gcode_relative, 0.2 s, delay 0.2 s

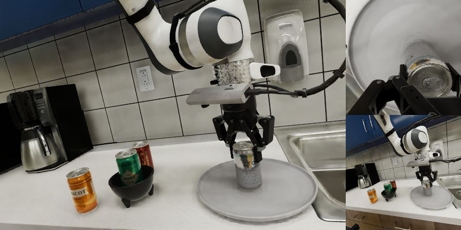R 444 -241 83, -1 0 -100, 48 87 -1, 58. Camera -40 -265 293, 92 35 -17, 32 -93 -19

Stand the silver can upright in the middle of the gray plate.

G91 G1 X0.4 Y-0.1 Z-0.1 A0.0 B0.0 C0.0 S17.6
